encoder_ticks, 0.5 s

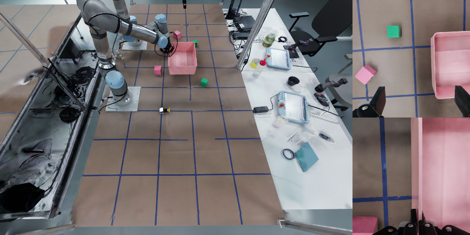R joints 125 -81 116 -133 -95 -56, 361 12 127, 13 0 -99, 99 1 13, 5. L joints -89 -87 -87 -89 89 3, 499 247 406, 11 -2 -99, -3 -100 1, 87. Camera 429 -1117 1012, 0 49 -87, 100 0 0
3470,1127,3373,540,962,1411,5,1038,1064,1063,1031,3060,2085,87

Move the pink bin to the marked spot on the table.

3468,1169,3402,469,963,1409,0,1038,1064,1063,1031,3060,2085,87
